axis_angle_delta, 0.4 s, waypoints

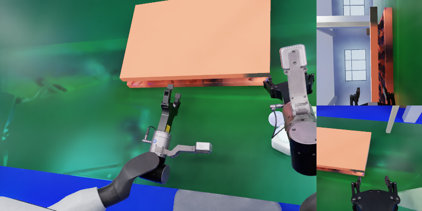R 470 -235 179, 82 10 -57, 13 -99 2, 71. L 471 93 87, 99 -14 0, 0 -1 -100, 69. Camera 147 -204 863, 31 39 -87, 14 -92 -36

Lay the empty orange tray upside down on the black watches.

left position: -1.6 0.3 0.8; rotation: 0.75 0.28 -0.60 0.2; gripper: 7.1
